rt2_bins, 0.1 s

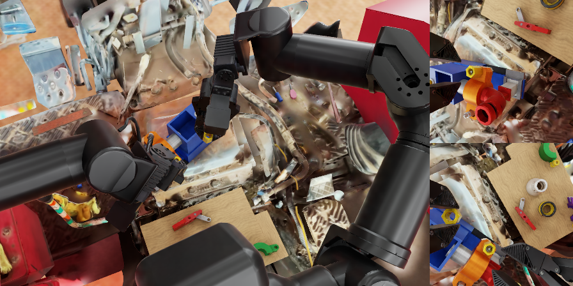R 436 -155 281, -7 20 -98, 49 86 14, 22. L 398 -49 285, 42 -27 -87, 81 54 22, 29. Camera 7 4 1167, 41 -16 -90, -38 -93 0

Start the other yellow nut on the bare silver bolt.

0 136 125 133 126 128 139 255 128 127 126 125 124 139 181
